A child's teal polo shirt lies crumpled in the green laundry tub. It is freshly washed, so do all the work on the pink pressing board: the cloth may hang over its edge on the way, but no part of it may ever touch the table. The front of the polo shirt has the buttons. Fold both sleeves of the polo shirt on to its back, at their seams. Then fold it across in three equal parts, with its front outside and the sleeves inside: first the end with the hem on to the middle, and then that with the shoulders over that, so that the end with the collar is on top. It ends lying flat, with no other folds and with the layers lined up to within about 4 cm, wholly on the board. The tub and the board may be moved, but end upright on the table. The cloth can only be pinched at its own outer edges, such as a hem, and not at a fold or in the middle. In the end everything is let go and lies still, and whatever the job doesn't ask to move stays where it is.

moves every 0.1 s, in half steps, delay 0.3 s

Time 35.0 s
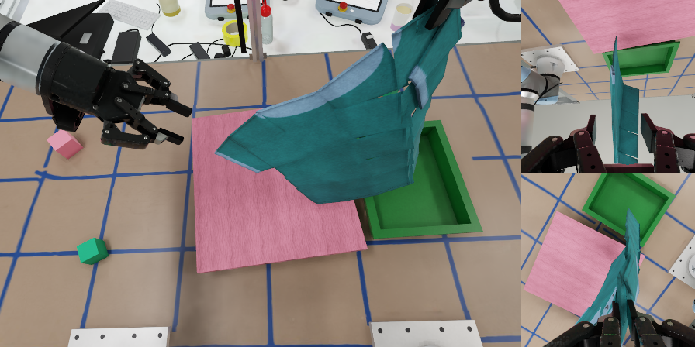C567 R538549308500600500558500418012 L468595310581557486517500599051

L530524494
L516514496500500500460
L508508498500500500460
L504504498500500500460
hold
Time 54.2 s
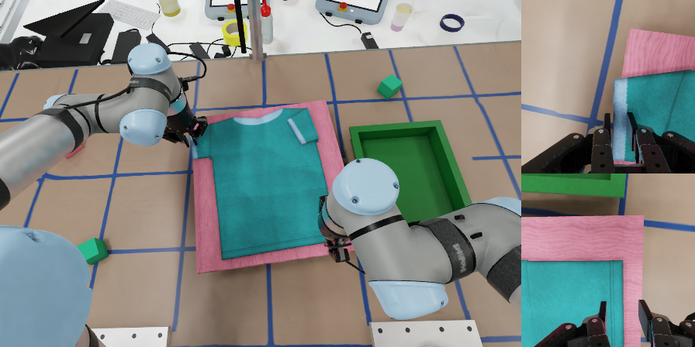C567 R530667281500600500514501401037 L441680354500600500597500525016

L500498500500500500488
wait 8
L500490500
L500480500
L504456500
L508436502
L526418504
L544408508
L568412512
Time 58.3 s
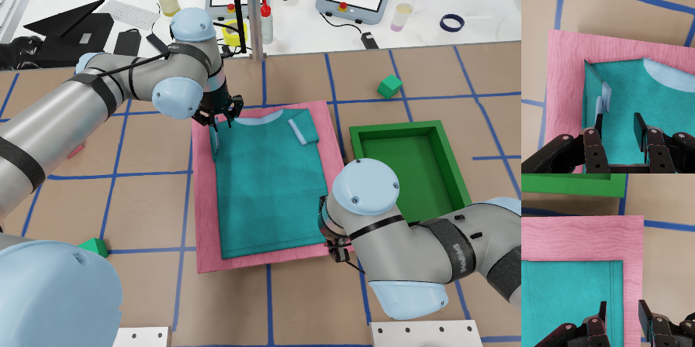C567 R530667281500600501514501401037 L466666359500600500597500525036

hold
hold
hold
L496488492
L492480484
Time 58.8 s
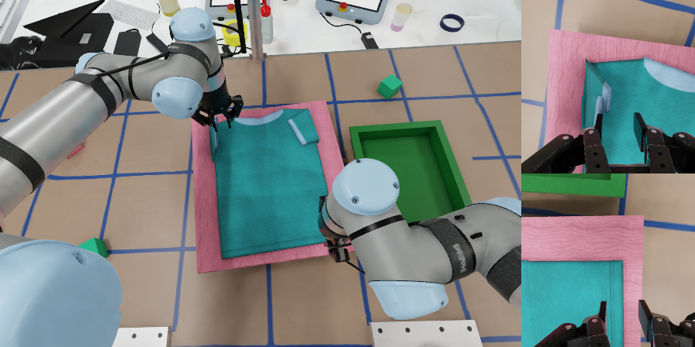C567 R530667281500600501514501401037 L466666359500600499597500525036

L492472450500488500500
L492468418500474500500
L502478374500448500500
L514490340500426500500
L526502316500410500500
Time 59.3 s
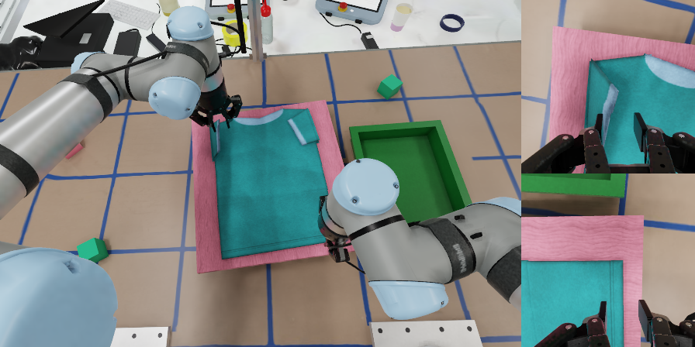C567 R530667281500600501514501401037 L465664356500600500596500527036

L532510302500400500500
L534514294500396500500
L534516292500394500500
L534516290500392500500
L534516288500392500500
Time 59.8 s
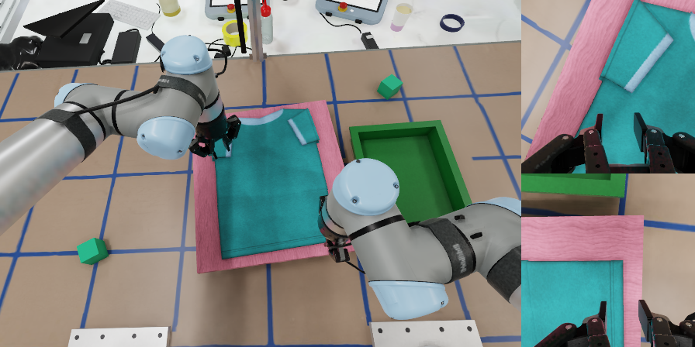C567 R530667281500600501514501401037 L467662333500600500580500560036

L534516290500392500500
L534516292500392500500
L532516310500402500500
L528514328500412500500
L522512364500430500500
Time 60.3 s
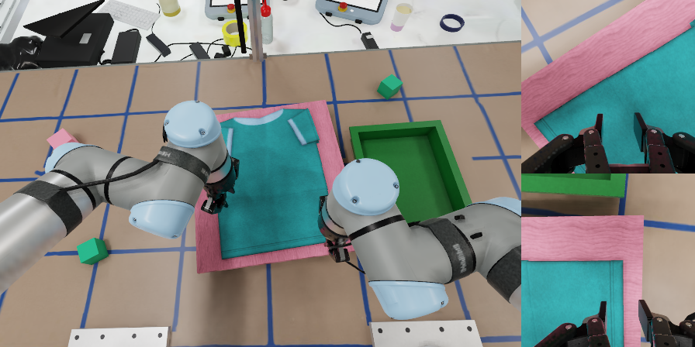C567 R530667281500600501514501401037 L472664302500600500536500593036

L518510394500444500500
L512508430500464500500
L508504458500478500500
L506504476500488500500
L504502488
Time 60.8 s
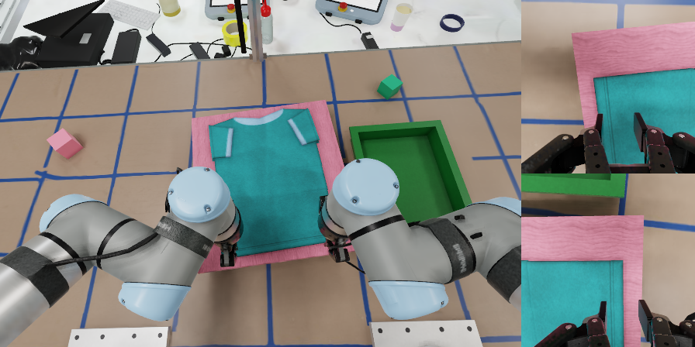C567 R530667281500600501514501401037 L476666278500600500493500600036

L502502494
hold
hold
hold
hold
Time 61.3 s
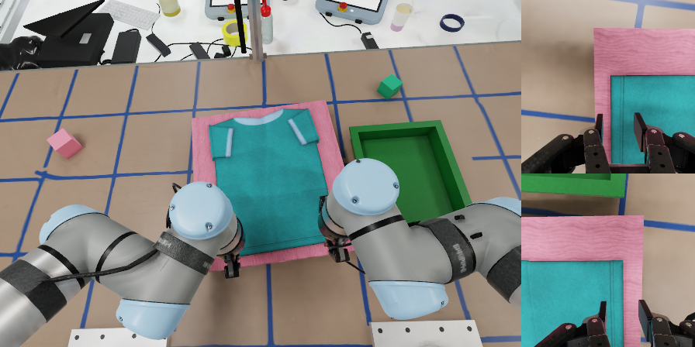C567 R530667281500600501514501401037 L477666274500600500486500599036

hold
R500508500 L500508502
R500516502 L500516502
R500538504 L502538500
R500558506 L502558500
R500570506 L502570500
R500576504 L502576500
R500566502 L500566500
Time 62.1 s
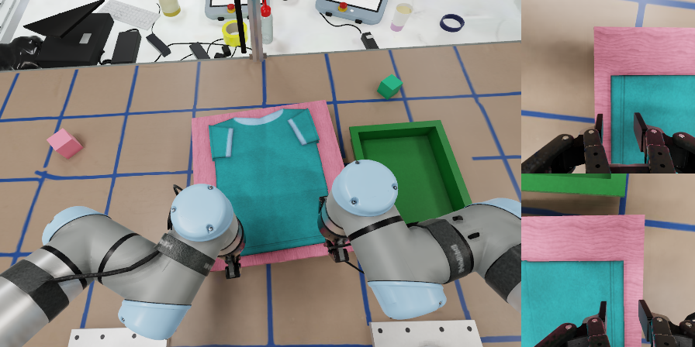C567 R530668281500600501514501401037 L477668274500600500486500599036

R500554502 L500554500
R500536500 L500536498
R500524500 L500522498
R500514500500500500464 L500512500500500500464
R500508500500500500464 L500508500500500500464
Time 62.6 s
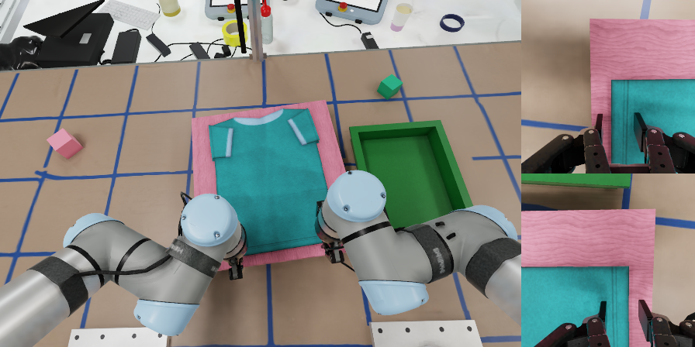C567 R530679282500600501514501401037 L477679274500600500486500599036

R500504500500500500464 L500504500500500500464
hold
R502502500500500500478 L498502500500500500480
R502502500500500500489 L500500500500500500488
R500500500500500500489 L500500500500500500488
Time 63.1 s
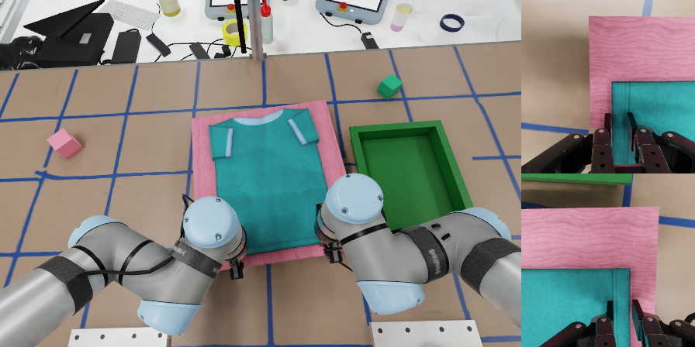C567 R530680282499600501514501401017 L477680274500600500486500599016

R500500500500500500489 L500500500500500500488
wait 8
R500490502496500498490 L500490502498500500490
R500482502 L500480502496500500490
R500458506490500498490 L498456504490500498490
R500436508484500498490 L498434508484500498490
R498406518478500496490 L498406518478500496490
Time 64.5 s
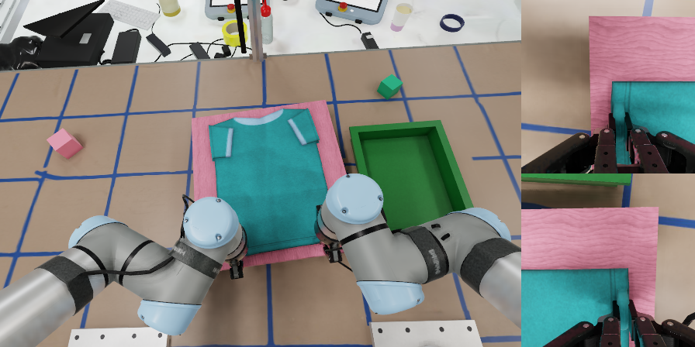C567 R530680282500600500514500401012 L477680274500600499486501599012

R496384528472500496490 L496384528472500496490
R494370546468500496490 L494370546468500494490
R492362560464500496490 L492362562464500494490
R490368580462500494490 L488366580464500494490
R488376594462500494490 L486374596462500494490
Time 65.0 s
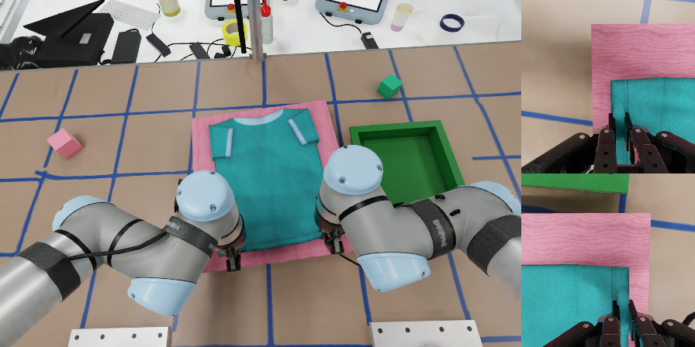C567 R529668284502599490514489402012 L477668276501599489486511598012

R486392612462500494490 L482390612464500494490
R484406624464500496490 L480404626464498494490
R482426638464500496490 L478424638464498494490
R480442646464498496490 L478440646464498494490
R478468652464498496490 L476466652464498494490
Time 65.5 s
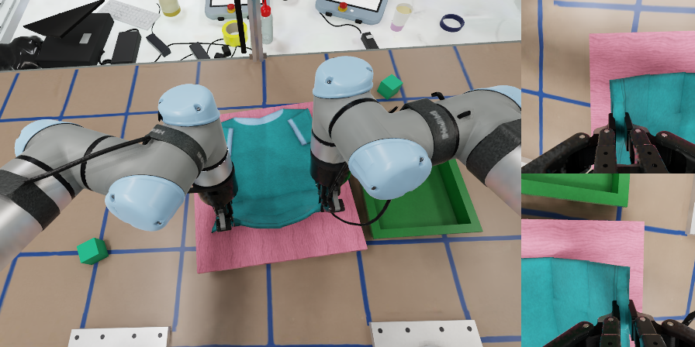C567 R528651296504596472513472405012 L475651288504596472487528595012

R478490654464498496490 L476488654464500494490
R478518652466500496490 L476516652464500494490
R480540650466500494490 L476538650466500494490
R482562642466500494490 L478562642466500494490
R482580636464500494490 L478578636466500494490
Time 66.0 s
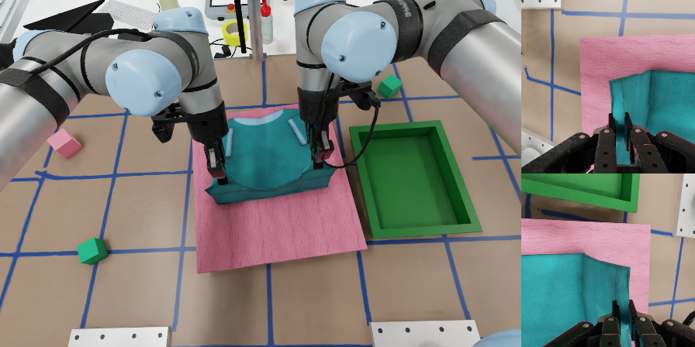C567 R524643318507589455513454412012 L472643310507589455487546588012

R484600622464500496490 L480598622464498494490
R486614608464500496490 L482610608464498496490
R490618586470500496490 L486616586470498496490
R492620568478500498490 L488618568476500498490
R494610548484500498490 L492608550484500498490
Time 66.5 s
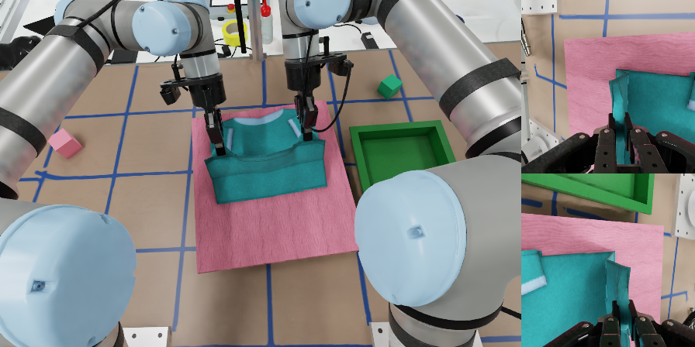C567 R521652339509579440511439422012 L469652331509579439489561578012

R496598536490500498490 L494596536490500498490
R498576524 L496574524
R500558516 L498558516
R502538510 L498538510
R502524508 L498524506
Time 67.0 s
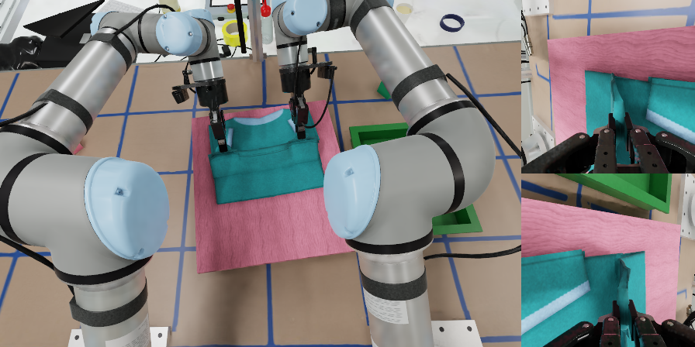C567 R520668349510572431511430429012 L467668340510571431489570570012

R502516506 L500512504
R502510504 L500508502
R502506504 L500504502
R502504502
R502504502
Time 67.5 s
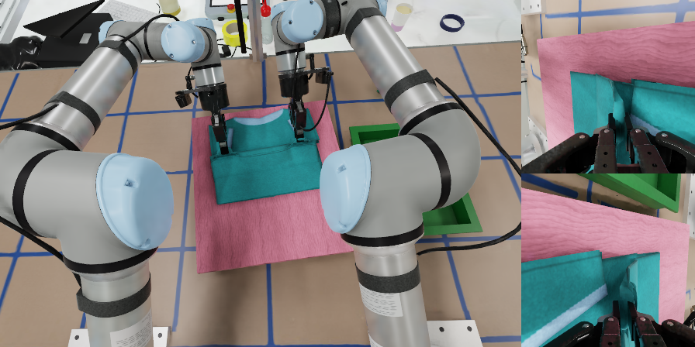C567 R519674350511571430510429430012 L467674342511571430489571570012

hold
R500502500500500500524 L500498500500500500524
R500500500500500500524 L500498500500500500524
R500500500500500500524 L500498500500500500524
R500500500500500500524 L500498500500500500524
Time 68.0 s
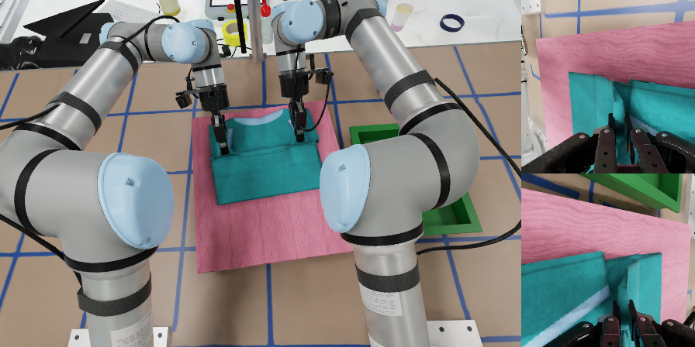C567 R520674350511571430510429430012 L467675342511570430489571570012

R500500498500500500515 L500496500500500500513
L500496500
L500496500
L500496500
hold
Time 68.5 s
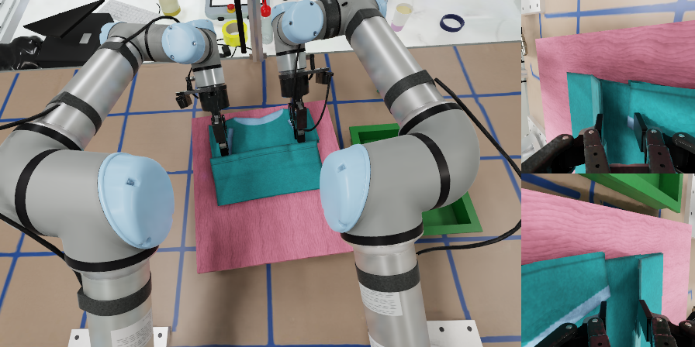C567 R520674350511571430510429430036 L467675342511570430489571570036

R500496500
R500494502
R500494502
R498486512506500502500 L498488510508500502500
R496476522512500502500 L498476520514500502500
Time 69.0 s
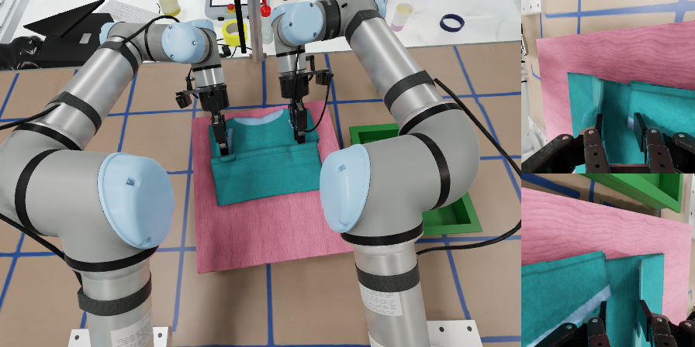C567 R520675350511571430510429430036 L467675342511570430489571569036

R496454552530500506500 L490454552532500504500
R494436580548500508500 L484436578546500508500
R504442612576500512500 L472442604576500512500
R512454634600498516500 L460454624600498516500
R518472638606498516500 L454472624606498516500
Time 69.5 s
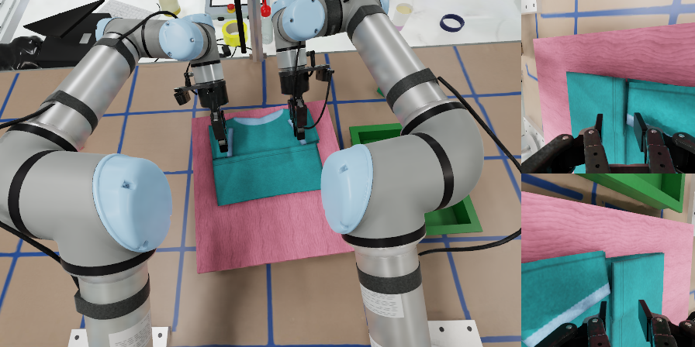C567 R519672353510574434511433426036 L466672345510574434489567574036

R524484634606498516500 L454484620606498516500
R522490608588500512500 L462490598588498514500
R518494584570500510500 L468494576570498512500
R514498552546500506500 L480496548546500508500
R508500530528500504500 L488498528528500504500
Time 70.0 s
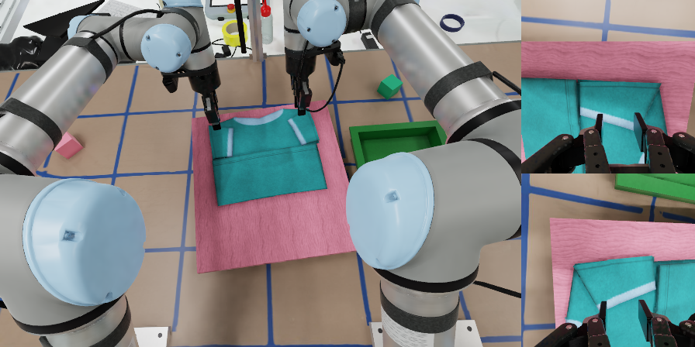C567 R521666372503597475515475404036 L461666362504597475485525596036

R506502516514500502500 L494498514514500502500
R502502508506500500500 L498500506506500502500
R502502504
hold
hold
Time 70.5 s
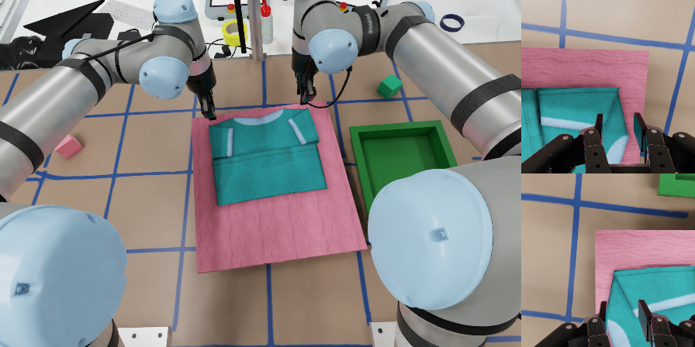C567 R522665380500600499515500401036 L458665370500600499484501599036

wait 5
R500510500 L500508498
R502518500 L500516496
R504540502500498500500 L500538494500498500500
R508560502500496500500 L500558494500496498500
R508572502 L500572494
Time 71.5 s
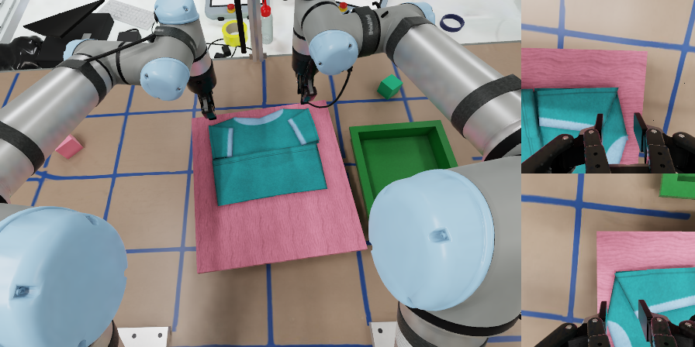C567 R523665380500600500515500401036 L458665370500600500484500599036

R506578502 L500580496
R504568502 L500570498
R502556502 L500558500
R502538502 L498540500
R502524500 L498526500
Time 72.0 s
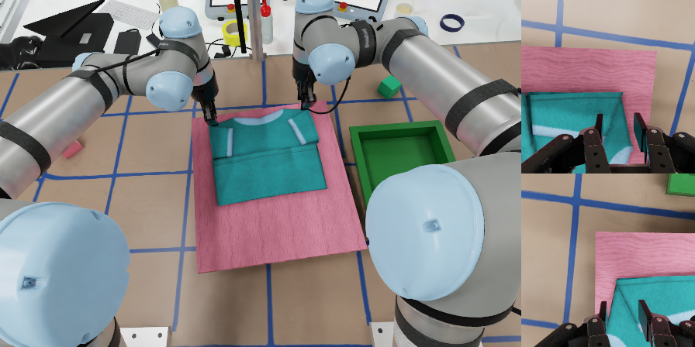C567 R523673380500600500517500401036 L458673369500600500483500599036

R502514500500500500464 L498516500500500500464
R502508500500500500464 L498510500500500500464
R500506500500500500464 L498506500500500500464
L498504500
R500502500500500502478 L500502502500500500480
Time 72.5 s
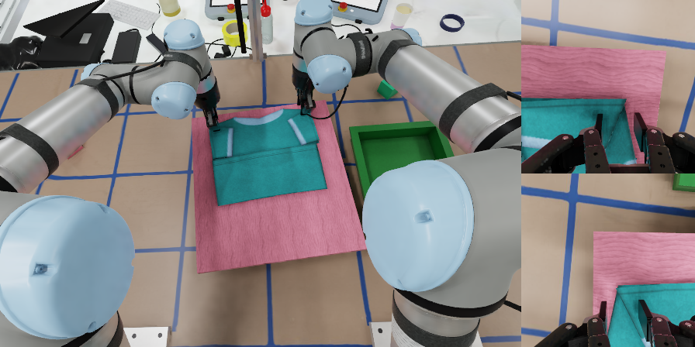C567 R524679381500600500517500401036 L458679369500600500483500598036

R500502500500500500488 L500502500500500500487
R500500500500500500489 L500500500500500500487
R500500500500500500489 L500500500500500500487
hold
hold
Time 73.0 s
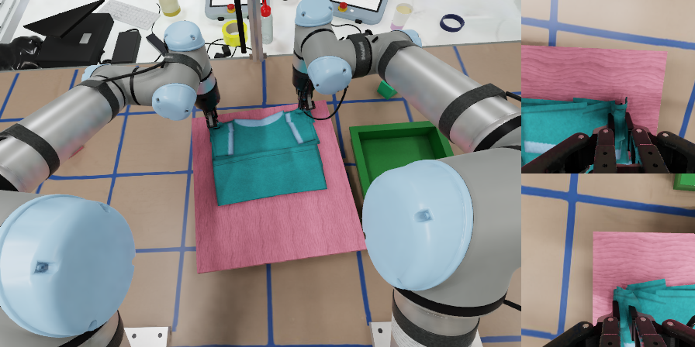C567 R524680381500600500517500401012 L458679369500600500483500598013

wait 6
R500490500502500500490 L500490500502500502490
R500482500506500502490 L500482498504500502490
R502460496512500502490 L500460496512500502490
R502436494518500504490 L502438494518500504490
R504406484526500504490 L506406484526500504490
R504384474532500506490 L508384474534500506490
R508372454538500506490 L510372454538500506490
R510366436540500508490 L512366438542500506490
R514374414542500508490 L516374416542500506490
R516382398542500508490 L518382400542500506490
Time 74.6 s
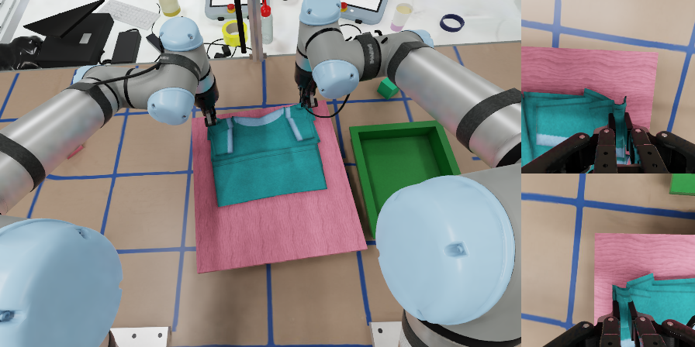C567 R524670379498600510517510402012 L458670367498600509483491598012

R520400382542500508490 L522400384542500506490
R522416370542500506490 L524416372542500508490
R522440360540500506490 L526440362540500506490
R524460352540500506490 L526460354540500506490
R524490350538500506490 L526486352540500506490
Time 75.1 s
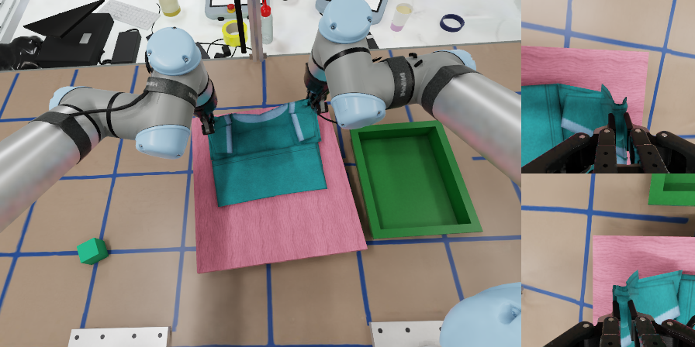C567 R527651364494595532516533407012 L461651352494595532484468593012

R524512350538500506490 L526508352538500506490
R524536354538500508490 L524534356538500506490
R524554360538500508490 L524552360538500506490
R522574370538500508490 L520572372538500506490
R520588382538500506490 L518586382538500506490
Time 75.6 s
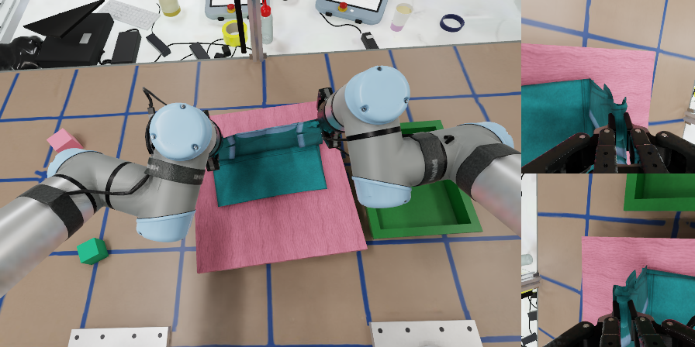C567 R530648345492587549515549414012 L464648333491587548485451586012

R516594400532500506490 L514592402534500504490
R514594418528500504490 L512596418530500504490
R510588436520500504490 L508588438522500502490
R508580452514500502490 L506578454514500502490
R504562466510500502490 L504562468508500500490
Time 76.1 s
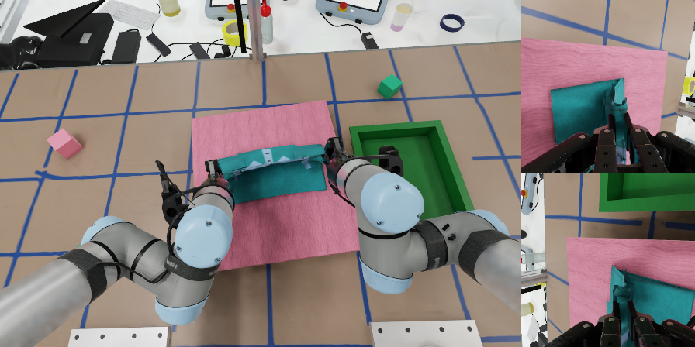C567 R533660327489576564513565425011 L467660315488576564487435575012

R502548478 L504548478
R502530486 L502530486
R500516492 L502518492
R500508496 L502508496
hold
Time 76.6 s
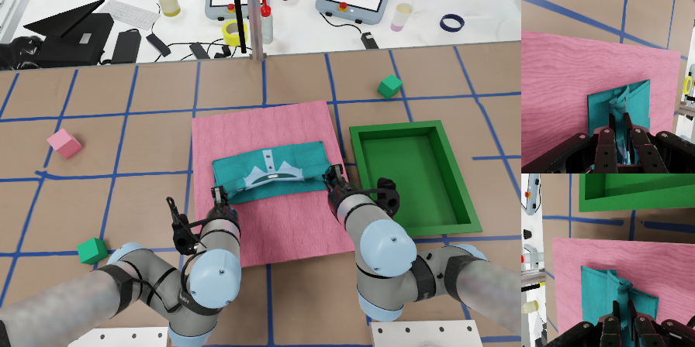C567 R534671320488571570512571430011 L468671308488571569488430570012

hold
hold
R500500500500498500525 L502498500502500500525
R500500500500500500525 L500498500502500500525
R500500500500500500525 L500498500502500500525
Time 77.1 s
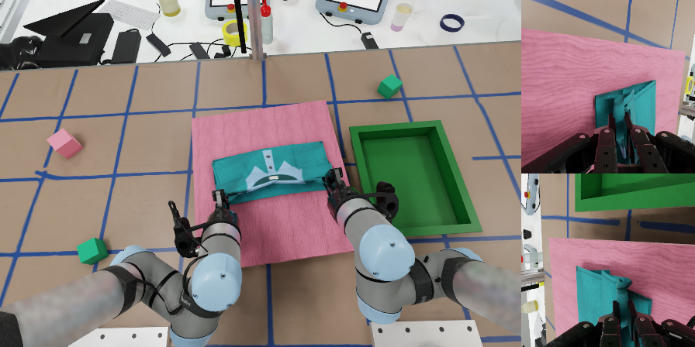C567 R534673319488570570512571431011 L468673307488571569488430570012

R500498500500500500525 L500498500500500500525
R500498500500500500515 L500500500500500500513
hold
hold
hold
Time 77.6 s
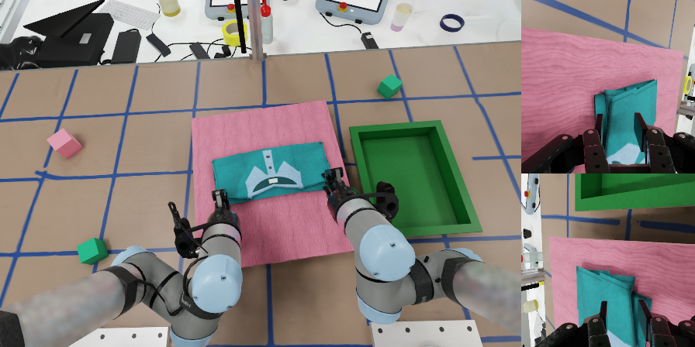C567 R534673319488570570512571431036 L469672307488571570488429569037

hold
hold
hold
hold
R502490494496500498500 L502488494496500500500
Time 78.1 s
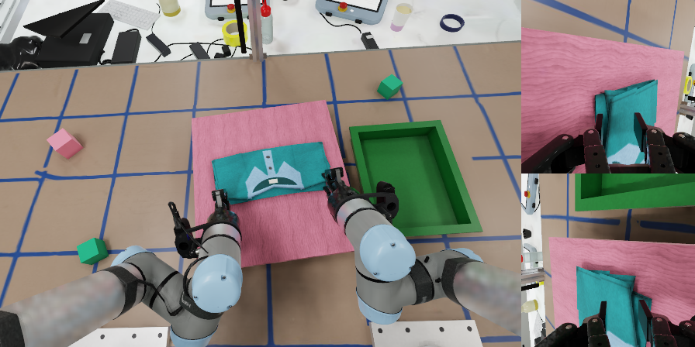C567 R534673319488570570512571431036 L469673307488571570488429570036

R502480486494500498500 L502478486494500500500
R508450470484500496500 L504448470484500498500
R512424456476500496500 L504420456478500496500
R530388466462500494500 L484386460462500492500
R546360480450500492500 L464358470450500490500
R560344500442500490500 L440344488442500490500
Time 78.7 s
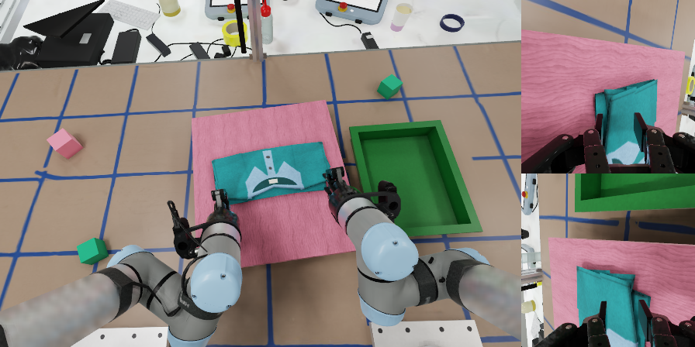C567 R535670317488573568512569428036 L469670306488573567488432572036

R570334516436500490500 L424334500438500488500
R570340522440500490500 L422346506442500490500
R568350524442500490500 L424360508448498490500
R558376518454500492500 L440388506458498492500
R544404514464500494500 L452412506468498494500
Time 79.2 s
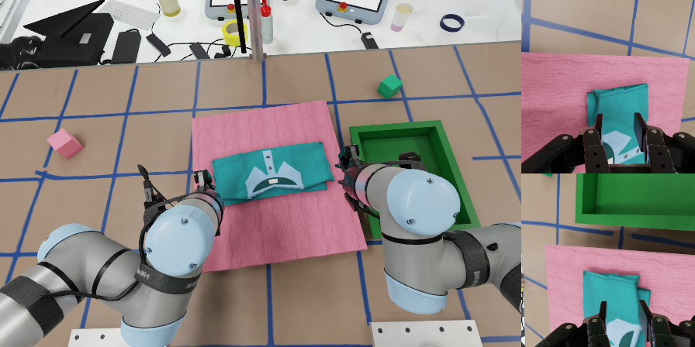C567 R541652316492587549515550414036 L463651303491588547485452587036

R528440508478500496500 L468442504478500496500
R516466506486500498500 L482464502488500496500
R510482504492500500500 L490480502494500498500
R506492502 L496490500
R502498502 L498494500
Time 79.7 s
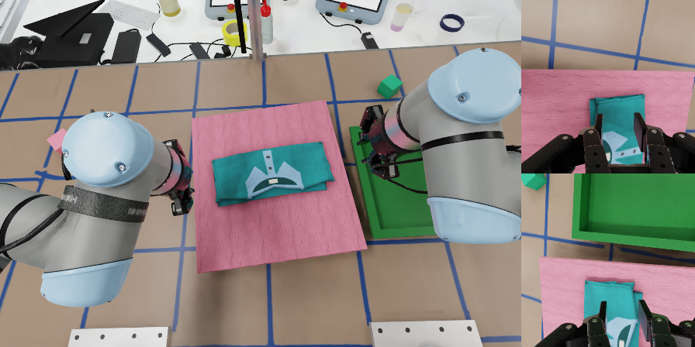C567 R549635319495596528516528406036 L455635304495596527483472595036

L498498500
hold
hold
hold
hold
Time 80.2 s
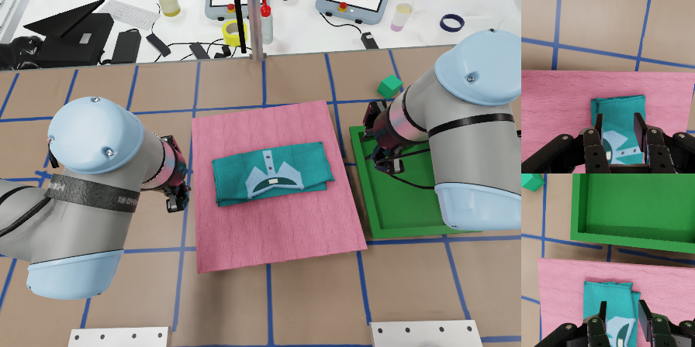C567 R549633319495597526516526405036 L454633304495597525483474595036

hold
hold
hold
hold
hold
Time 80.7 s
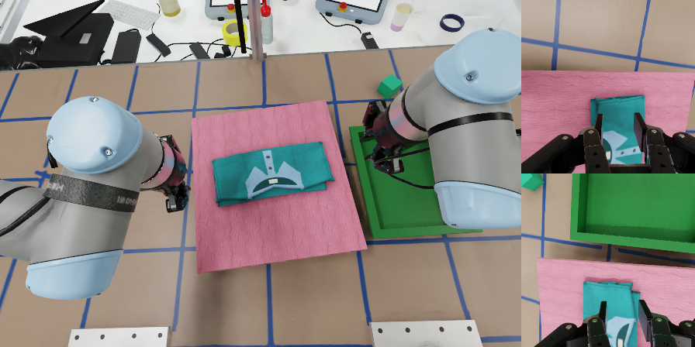C567 R549634320495597525516526405036 L454633304495597526483474595036

hold
hold
hold
hold
hold
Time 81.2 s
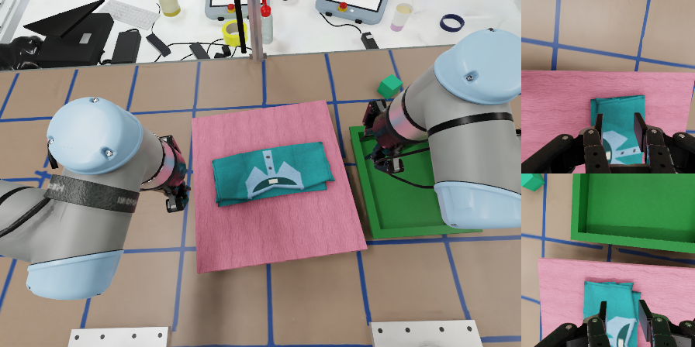C567 R549633320495597526516526405036 L454633304495597526483474595036

hold
hold
hold
hold
hold
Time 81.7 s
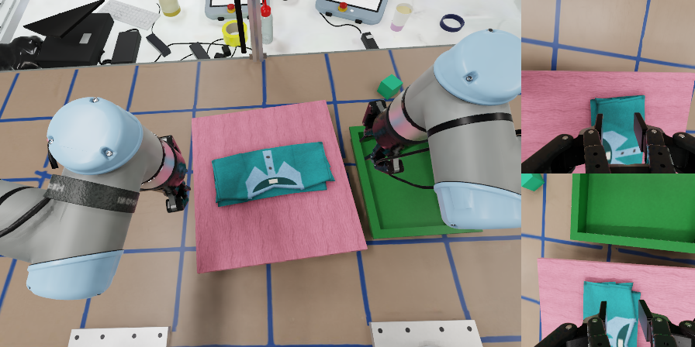C567 R549634320495597525516526405036 L454633304495597526483474595036

done
